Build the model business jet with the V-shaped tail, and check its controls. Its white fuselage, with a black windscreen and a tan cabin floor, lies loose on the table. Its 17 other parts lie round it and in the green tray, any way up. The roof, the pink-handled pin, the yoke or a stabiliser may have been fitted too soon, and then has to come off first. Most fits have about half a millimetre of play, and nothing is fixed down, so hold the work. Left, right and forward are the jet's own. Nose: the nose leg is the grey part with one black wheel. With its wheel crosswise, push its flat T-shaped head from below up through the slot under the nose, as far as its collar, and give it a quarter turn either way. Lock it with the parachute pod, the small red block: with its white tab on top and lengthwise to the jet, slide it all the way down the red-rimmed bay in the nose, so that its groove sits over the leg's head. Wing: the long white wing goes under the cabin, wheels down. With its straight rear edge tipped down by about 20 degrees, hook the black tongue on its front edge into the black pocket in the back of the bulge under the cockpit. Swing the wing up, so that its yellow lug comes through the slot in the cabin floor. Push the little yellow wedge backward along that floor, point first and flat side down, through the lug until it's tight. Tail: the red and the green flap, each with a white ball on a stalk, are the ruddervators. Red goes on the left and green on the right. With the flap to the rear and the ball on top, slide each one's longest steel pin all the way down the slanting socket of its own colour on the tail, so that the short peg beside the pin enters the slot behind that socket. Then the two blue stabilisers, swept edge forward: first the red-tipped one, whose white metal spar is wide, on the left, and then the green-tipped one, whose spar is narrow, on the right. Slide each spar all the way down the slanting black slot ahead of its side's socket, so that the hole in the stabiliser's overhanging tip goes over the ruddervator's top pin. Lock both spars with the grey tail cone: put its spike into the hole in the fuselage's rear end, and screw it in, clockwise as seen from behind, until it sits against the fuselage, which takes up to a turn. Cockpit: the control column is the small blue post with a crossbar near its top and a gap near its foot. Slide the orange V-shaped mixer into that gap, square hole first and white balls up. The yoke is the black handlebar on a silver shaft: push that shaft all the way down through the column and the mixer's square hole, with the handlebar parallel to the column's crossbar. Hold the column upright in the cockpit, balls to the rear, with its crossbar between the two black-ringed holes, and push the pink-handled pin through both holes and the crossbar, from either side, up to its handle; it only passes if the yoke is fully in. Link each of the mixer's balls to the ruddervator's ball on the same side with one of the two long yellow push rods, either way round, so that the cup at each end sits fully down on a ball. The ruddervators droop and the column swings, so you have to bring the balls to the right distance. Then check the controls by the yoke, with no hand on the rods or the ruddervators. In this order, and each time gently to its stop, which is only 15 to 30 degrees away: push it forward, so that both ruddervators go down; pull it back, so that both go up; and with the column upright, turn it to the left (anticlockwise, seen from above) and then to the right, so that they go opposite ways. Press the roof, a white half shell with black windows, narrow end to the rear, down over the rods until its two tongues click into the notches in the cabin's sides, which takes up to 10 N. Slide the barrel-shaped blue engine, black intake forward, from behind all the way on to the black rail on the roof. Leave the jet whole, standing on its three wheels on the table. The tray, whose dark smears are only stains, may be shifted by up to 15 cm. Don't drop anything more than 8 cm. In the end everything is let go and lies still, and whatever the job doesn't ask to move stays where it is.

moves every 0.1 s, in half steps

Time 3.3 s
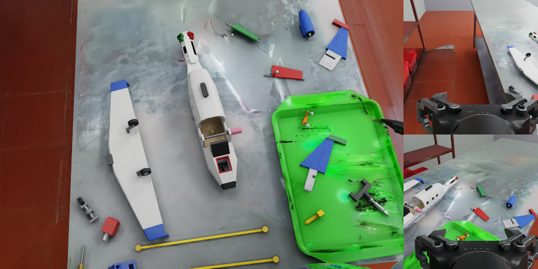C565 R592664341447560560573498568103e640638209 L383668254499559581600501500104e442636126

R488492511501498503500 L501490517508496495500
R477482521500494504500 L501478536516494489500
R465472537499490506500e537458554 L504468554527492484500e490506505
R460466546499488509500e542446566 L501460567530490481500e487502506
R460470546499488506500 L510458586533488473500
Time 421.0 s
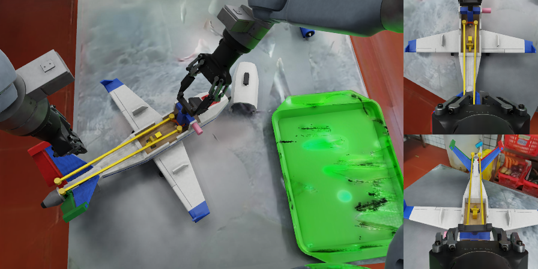C565 R487687351443571459441498580060e581586328 L439666314513599510555502416013e428541232

R502502501495500508490
R501502503
hold
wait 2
R498502499505502492490
R495502497511502483490
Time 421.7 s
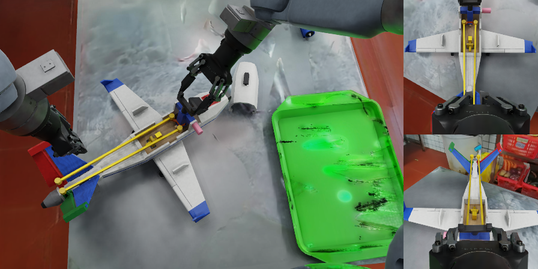C565 R487688351443572460441498581060e581586328 L439666314513599510555502416013e428541232

R494500494516500475490
R494500494520500472490
R493500493520500472490
R493502493520502472490
R495502492520500472490
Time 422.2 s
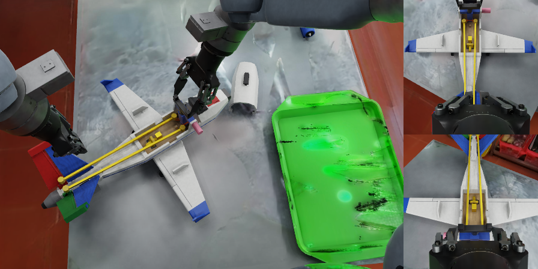C565 R484688349462589474442499581060e571573324 L439666314513599510555502416013e428541232

R495502492520500472490
R496502495518500476490
R496504495515500476490
R498504496513502480490
R498502496512500484490e476490492
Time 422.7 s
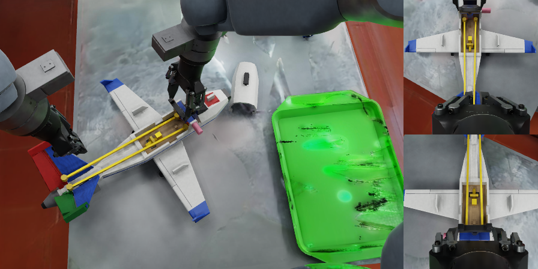C565 R483689348481597487442500582060e559565319 L439666314513599510555502416013e428541232

R501502498507500493490e496500500
hold
hold
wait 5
R503500499493500507490
R504498500488502516490
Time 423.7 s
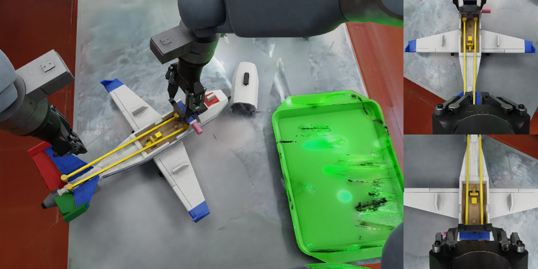C565 R483689348478597486443499582060e563567320 L439666314513599510555502416013e428541232

R507496504485502521490
R507496504484502523490
R507496504482502524490
R507498504481502526490
R505498503489490514490
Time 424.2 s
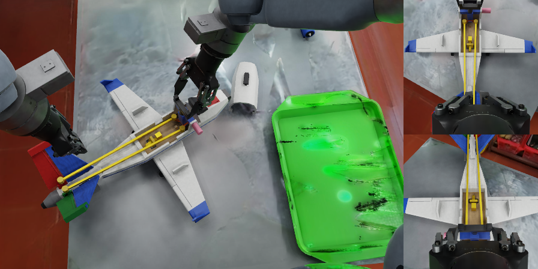C565 R485688349461588474443499582060e573574324 L439666314513599510555502416013e428541232

R502500501495476504490
R497498501500470500490
R499500502500470500490
R499500502500470500490
R499500502500470500490
